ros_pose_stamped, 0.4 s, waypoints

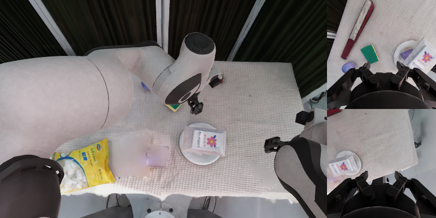R 299 -391 191, 0 0 -100, -35 -94 0, 85. L 498 -104 130, 0 0 -100, -85 -52 1, 85. Camera 193 -32 831, 36 2 -93, 3 -100 -1
right_pose: {position: {x: 0.2988, y: -0.3911, z: 0.1906}, orientation: {x: 0.984, y: -0.176, z: -0.002, w: 0.000}}
right_gripper: {position: 0.0849}
left_pose: {position: {x: 0.4982, y: -0.1042, z: 0.1301}, orientation: {x: 0.872, y: -0.489, z: -0.001, w: 0.003}}
left_gripper: {position: 0.0847}

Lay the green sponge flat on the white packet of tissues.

right_pose: {position: {x: 0.2989, y: -0.3911, z: 0.1906}, orientation: {x: 0.984, y: -0.176, z: -0.002, w: 0.001}}
right_gripper: {position: 0.0848}
left_pose: {position: {x: 0.5586, y: -0.0730, z: 0.0826}, orientation: {x: 0.942, y: -0.336, z: 0.000, w: 0.000}}
